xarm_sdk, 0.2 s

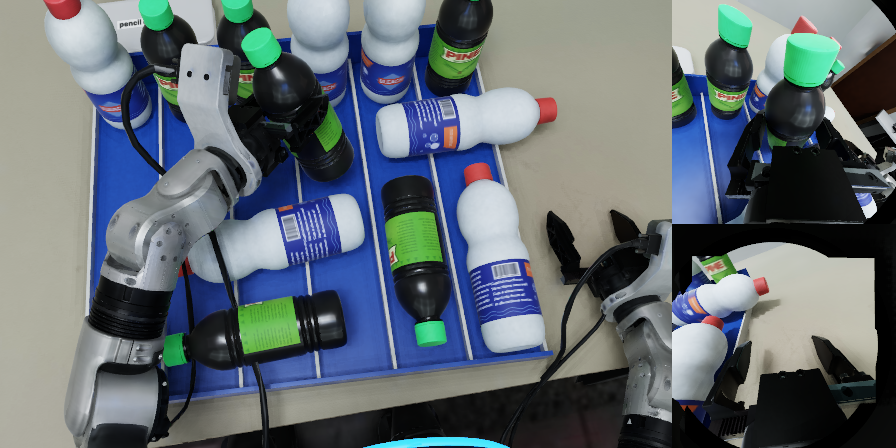R 345 -279 28, 95 15 -26, 8 -96 -25, 83. L 443 54 154, 80 -53 -29, -39 -82 42, 63. Camera 103 27 675, 36 -2 -93, -5 -100 0
right.set_servo_cartesian([344.7, -279.2, 28.1, -136.2, -68.5, -37.0])
right.set_gripper_position(850)
left.set_servo_cartesian([442.6, 53.8, 154.5, 124.9, -59.2, 25.4])
left.set_gripper_position(649)

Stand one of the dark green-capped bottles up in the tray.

left.set_servo_cartesian([438.9, 37.1, 174.8, 140.0, -70.6, -2.0])
left.set_gripper_position(234)
